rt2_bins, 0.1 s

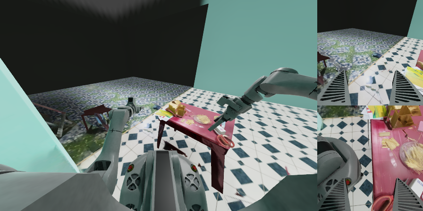R 261 -352 143, 29 31 -91, 73 -68 0, 119. L 518 236 141, 92 1 -39, 1 -100 1, 119. Base. Camera -247 27 559, 89 0 -46, 0 -100 0

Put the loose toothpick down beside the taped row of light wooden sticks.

0 128 128 128 128 128 128 2 128 128 128 128 128 128 3 131 126 130
